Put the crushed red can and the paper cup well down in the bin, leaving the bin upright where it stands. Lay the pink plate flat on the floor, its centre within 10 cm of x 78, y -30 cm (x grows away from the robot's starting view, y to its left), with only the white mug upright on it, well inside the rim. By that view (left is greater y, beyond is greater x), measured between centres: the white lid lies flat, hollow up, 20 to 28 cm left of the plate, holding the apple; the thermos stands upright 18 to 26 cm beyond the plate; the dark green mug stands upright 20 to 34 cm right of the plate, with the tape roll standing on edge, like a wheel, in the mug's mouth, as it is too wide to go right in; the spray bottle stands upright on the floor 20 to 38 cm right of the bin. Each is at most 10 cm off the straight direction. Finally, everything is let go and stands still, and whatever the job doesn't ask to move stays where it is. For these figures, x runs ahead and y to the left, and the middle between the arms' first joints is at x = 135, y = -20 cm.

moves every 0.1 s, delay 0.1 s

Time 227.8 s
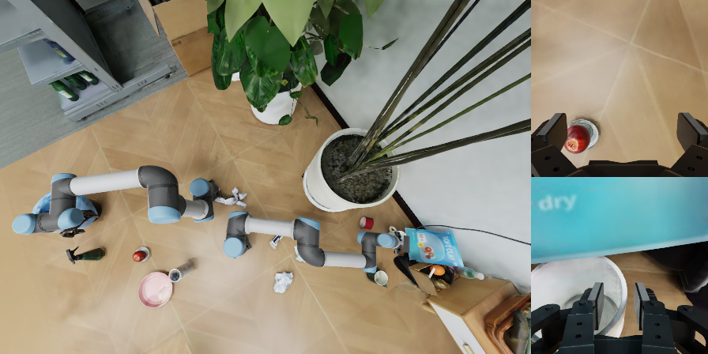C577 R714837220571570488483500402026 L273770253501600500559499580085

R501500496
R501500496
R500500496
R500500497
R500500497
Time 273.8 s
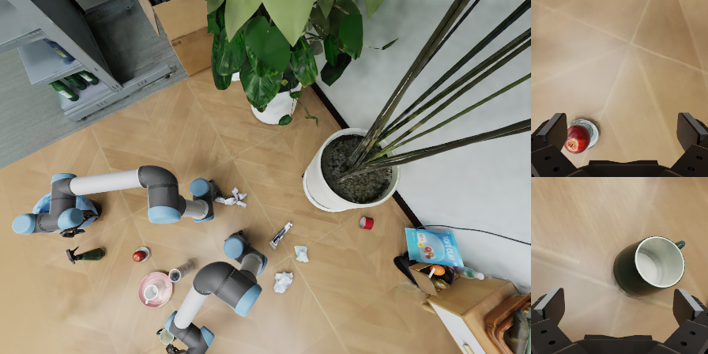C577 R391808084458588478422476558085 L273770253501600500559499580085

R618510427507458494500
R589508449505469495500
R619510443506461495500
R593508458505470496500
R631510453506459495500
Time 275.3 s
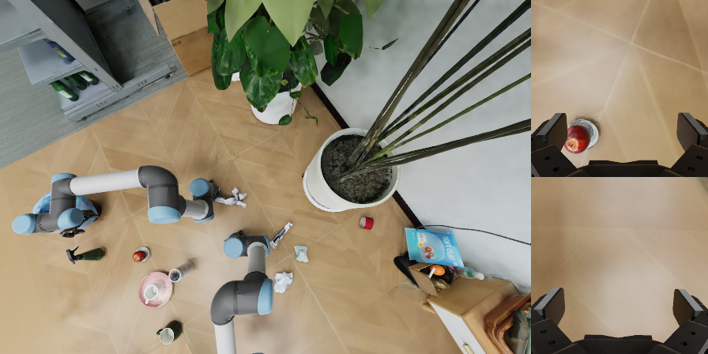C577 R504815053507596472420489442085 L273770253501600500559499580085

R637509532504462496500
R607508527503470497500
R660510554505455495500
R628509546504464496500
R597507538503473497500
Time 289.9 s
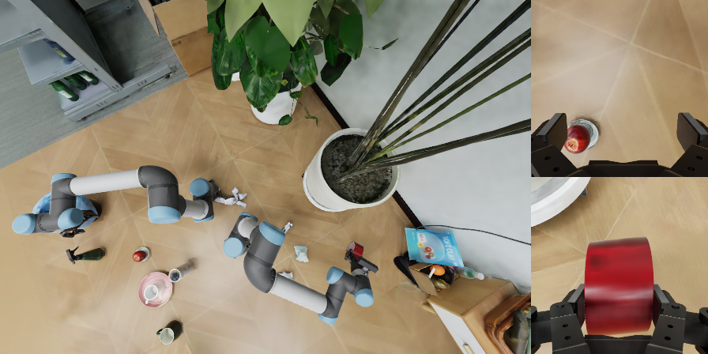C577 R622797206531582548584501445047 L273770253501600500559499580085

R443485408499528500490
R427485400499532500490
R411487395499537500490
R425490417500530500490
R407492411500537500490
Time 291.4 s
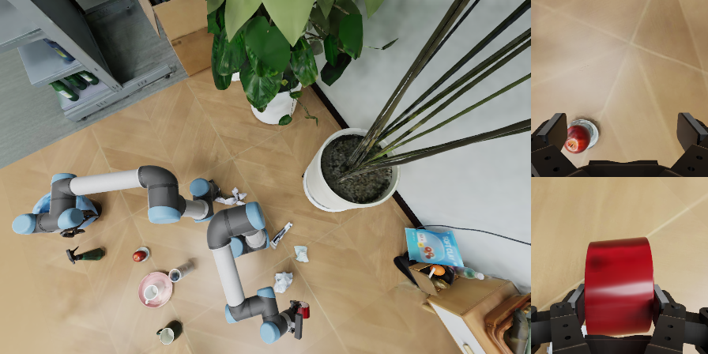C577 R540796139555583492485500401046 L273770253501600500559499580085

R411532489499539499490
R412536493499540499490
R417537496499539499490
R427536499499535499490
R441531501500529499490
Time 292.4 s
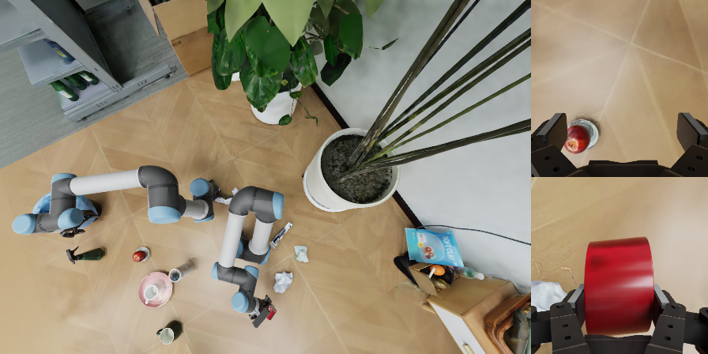C577 R500812136541582460430500429046 L273770253501600500559499580085

hold
hold
R495500495500503500490
R480497482501509501490
R457493462503519502490
R427488440504531502490
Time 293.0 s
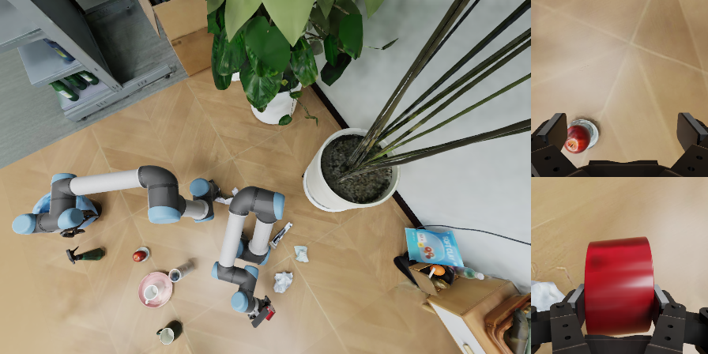C577 R497812134538582458426500432046 L273770253501600500559499580085

R394484420505543503490
R408487433504537502490
R382487425504544502490
R410491445502533502490
R379492438502543502490
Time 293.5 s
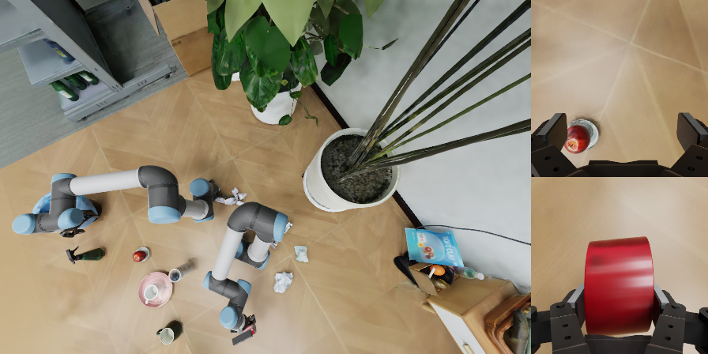C577 R469808113518585451406501466046 L273770253501600500559499580085

R405494454501533501490
R370495448501544501490
R397497462500534501490
R363500460499544501490
R393501472499534501490
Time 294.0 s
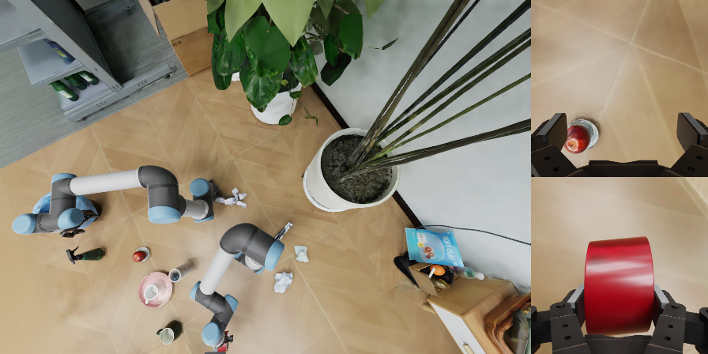C577 R436806099497586449400499505046 L273770253501600500559499580085

R362504474498543501490
R393504482498533501490
R367508487497541502490
R398507492498531501490
R380510498496537502490
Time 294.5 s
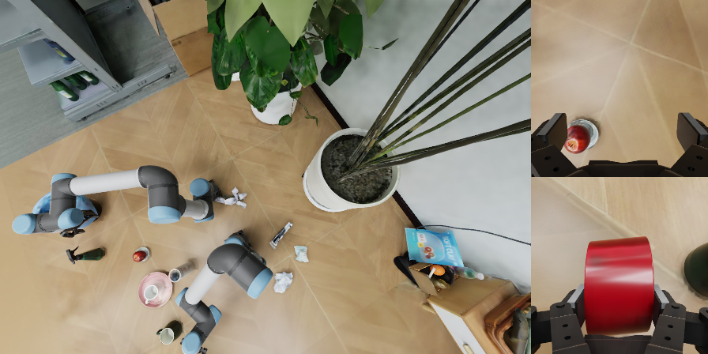C577 R399808093476585453410499544046 L273770253501600500559499580085

R375513504496538502490
R399511505496530502490
R405511509496529502490
R427509509497522501490
R449507507498515501490
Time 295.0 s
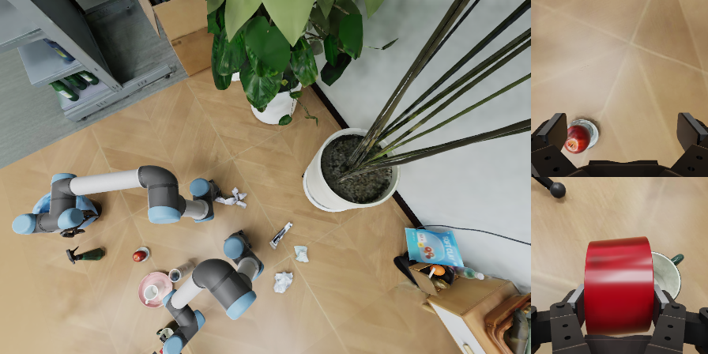C577 R368811094460583461429499571046 L273770253501600500559499580085

R468505505498509501490
R482503502499505500490
R491502501
R495501500
R497500500
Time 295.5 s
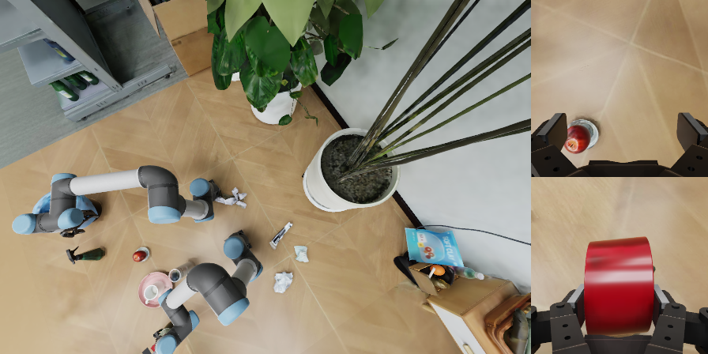C577 R361812096457582463435500576046 L273770253501600500559499580085

R498500499
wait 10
R500509500
R500526500
R500534501
R500531501
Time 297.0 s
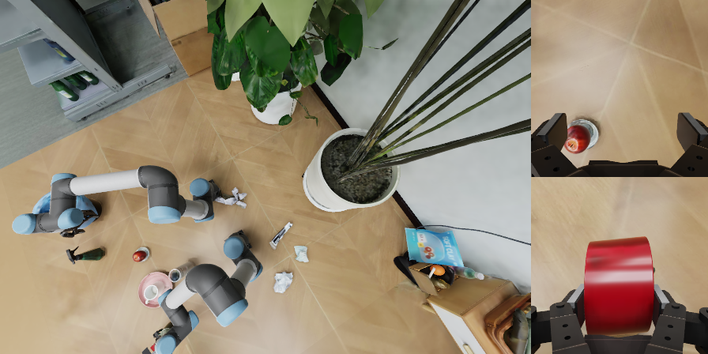C577 R360815095457582463436500576046 L273770253501600500559499580085

R501523501
R501513501
R501507501
R501504501
R501502501
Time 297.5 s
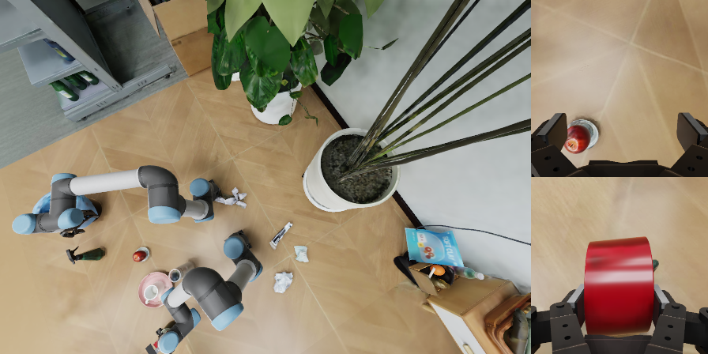C577 R360820095456582463436500576046 L273770253501600500559499580085

R501502501
hold
R500501501500500500516
R500501501500500500516
R500500500500500500516
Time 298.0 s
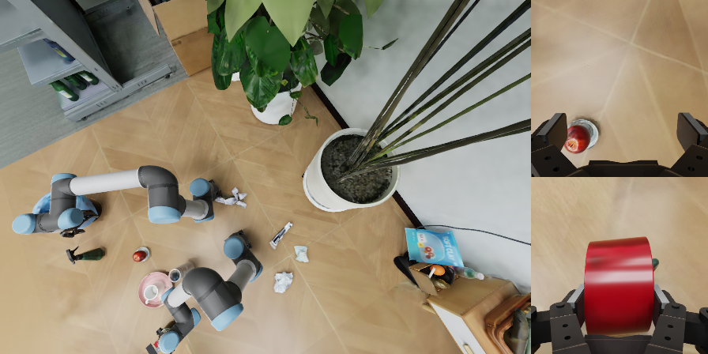C577 R360821096456582463436500576046 L273770253501600500559499580085

R500500500500500500516
R500500500500500500516
hold
hold
hold
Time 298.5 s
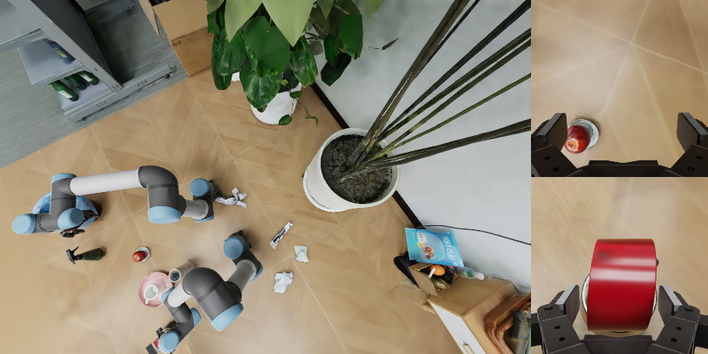C577 R360821096456582463436500576062 L273770253501600500559499580085

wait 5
R508485507
R516471514
R521456518500500500523
R524445521500500500523
R523438520500500500523
R522433519500500500523
R516448514500500500513
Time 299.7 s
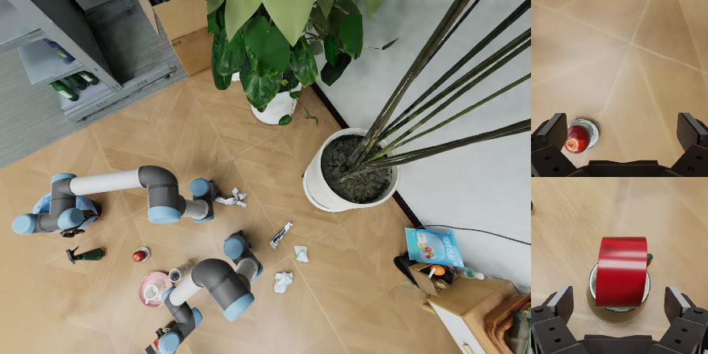C577 R366806101457582463436500576085 L273770253501600500559499580085

R510463509
R506477505
R503487503
R501493501
R500495501
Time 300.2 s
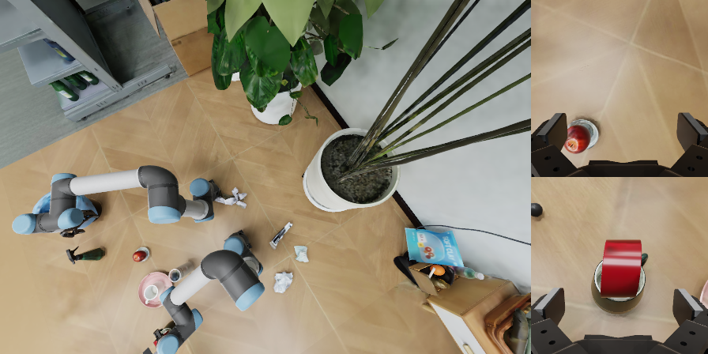C577 R369798103457582463436500576085 L273770253501600500559499580085

R500496500
R500497500
R500497500
R500497500
R500497500
R500497500
R500497500
R500498500
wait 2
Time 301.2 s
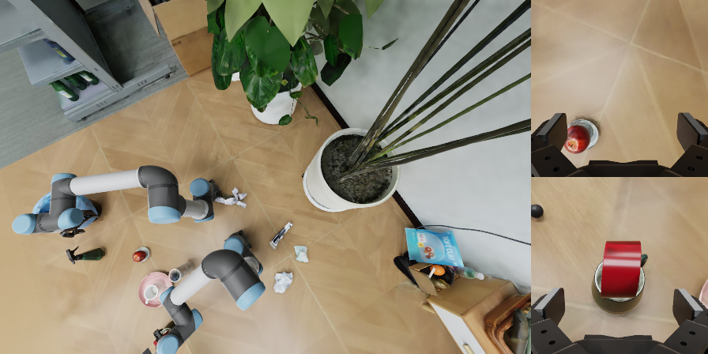C577 R369797103457582463436500576085 L273770253501600500559499580085

hold
hold
hold
hold
hold
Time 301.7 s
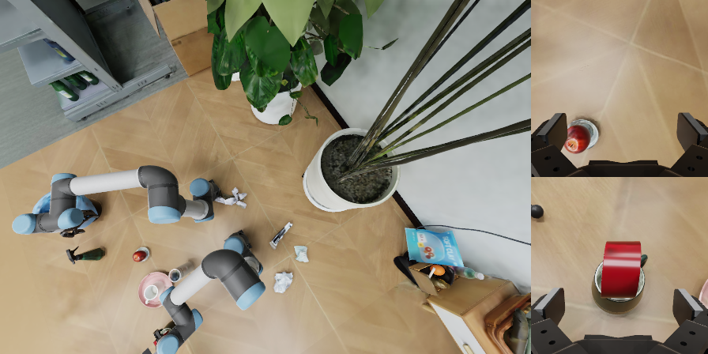C577 R369797103456582463436500576085 L273770253501600500559499580085

hold
hold
hold
hold
hold
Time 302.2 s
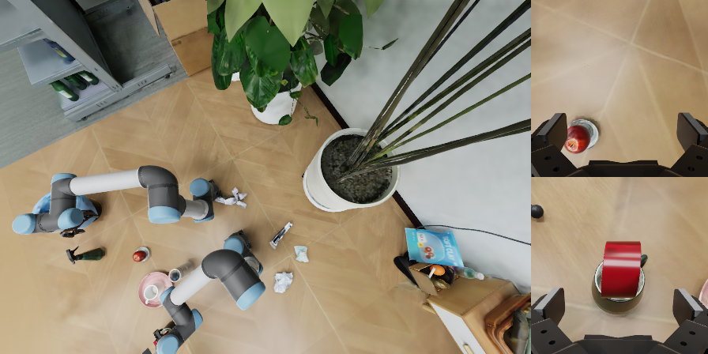C577 R369797103456582463436500576085 L273770253501600500559499580085

hold
hold
hold
hold
hold
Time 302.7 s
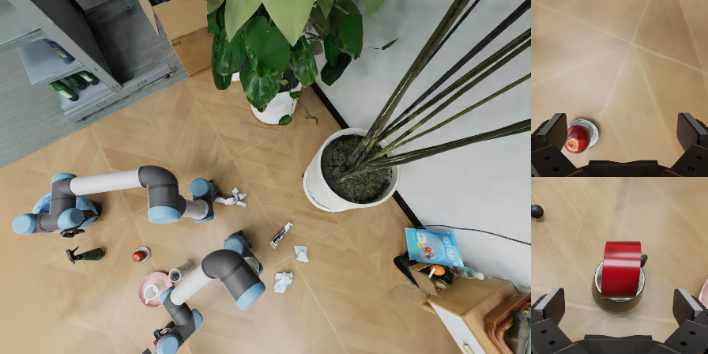C577 R369797103456582463436500576085 L273770253501600500559499580085

done
